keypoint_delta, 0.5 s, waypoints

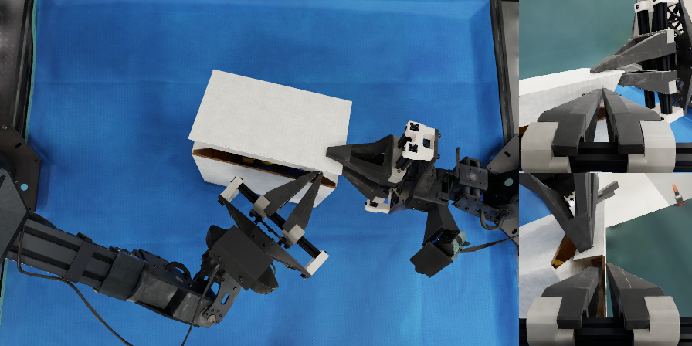R 113 568 140, -97 0 24, 8 -94 32, 2. L 82 574 111, 67 -8 74, 74 -1 -67, 0. Camera 789, 2 98 20, 100 -2 0

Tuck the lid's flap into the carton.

R500503498500498499499506495 L502501497489501510488501508
